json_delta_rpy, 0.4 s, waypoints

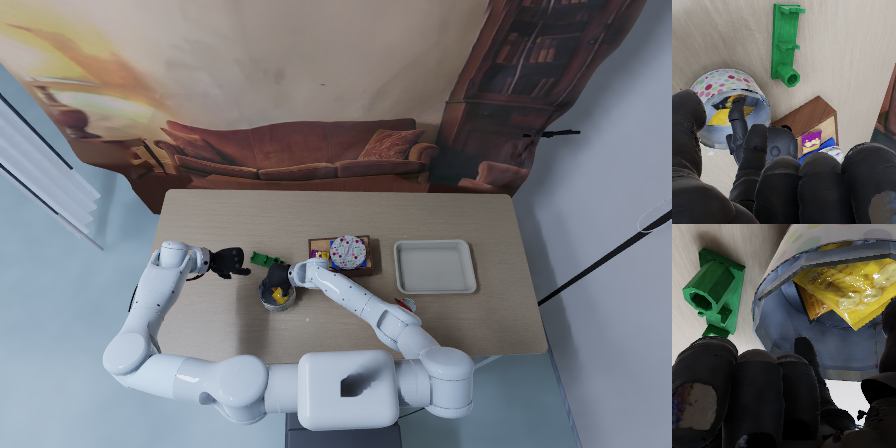R 410 223 62, -30 17 -94, -57 -82 3, 60, tips -11 -112 197, -5 -186 201, -6 -135 119, 4 -134 105, 26 -135 103. L 420 352 194, -10 3 -99, 30 -95 -6, 47, tips 5 124 196, 13 183 194, -2 143 106, 14 142 90, 39 133 86. Camera -103 27 1410, 50 -2 -87, -4 -100 0

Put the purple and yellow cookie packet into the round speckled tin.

{"right": {"position": {"x": -0.3, "y": -0.1, "z": 8.1}, "rotation": {"roll": -0.1, "pitch": -0.1, "yaw": 0.0}, "grip": 0.69, "index": {"index_x": 0.0, "index_y": 0.1, "index_z": 0.0}}, "left": {"rotation": {"roll": 0.1, "pitch": 0.0, "yaw": 0.0}, "grip": 0.51, "thumb": {"thumb_x": 0.2, "thumb_y": 0.0, "thumb_z": 0.0}, "index": {"index_x": 0.1, "index_y": -0.2, "index_z": -0.1}}}
